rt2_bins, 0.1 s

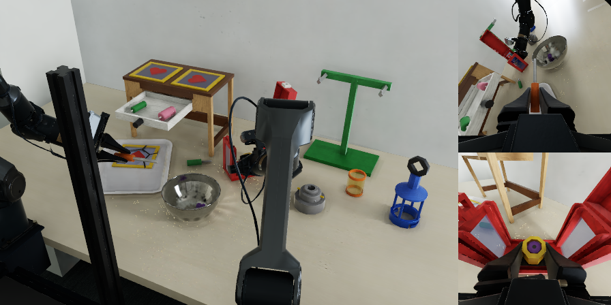R 476 -57 32, 60 65 -47, 73 -68 -1, 38. L 242 172 120, 50 -71 -49, -79 -13 -60, 16. Camera -442 -448 706, 75 37 -54, 44 -90 0

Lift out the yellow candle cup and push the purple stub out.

0 127 126 133 128 128 128 255 128 128 128 128 128 128 255
